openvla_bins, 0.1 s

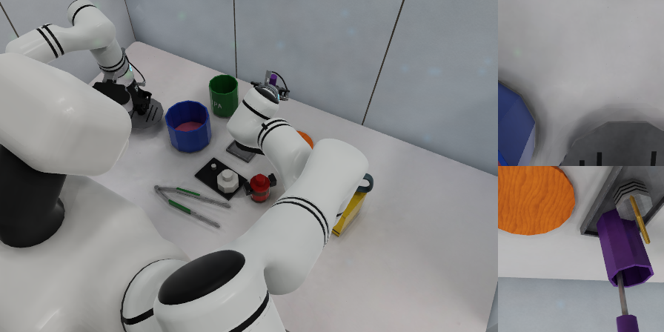R 53 -186 973, 13 -30 94, -97 -23 6, 17. L -285 -154 1063, 4 35 93, -99 -11 9, 20. Camera 835, 0 -59 -81

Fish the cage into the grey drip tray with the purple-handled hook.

128 129 129 128 128 128 0 128 128 128 128 128 128 30
